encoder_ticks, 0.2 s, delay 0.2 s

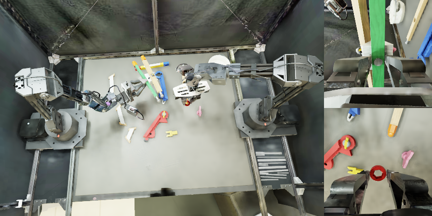R joints -14 -1 21 6 68 62, 58 -124 147, -11 8 -99, 21 -97 -10, 27. L joints 13 10 59 -16 -66 97, 167 64 153, 48 -87 -6, -3 5 -100, 20. Camera -283 1 1022, 34 -1 -94, -5 -100 -1
1887,2033,2282,2112,2822,2758,27,2201,2162,2716,1866,1299,3151,20

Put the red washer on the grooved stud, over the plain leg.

1757,2085,2122,2199,2897,2651,0,2201,2162,2716,1866,1299,3151,0
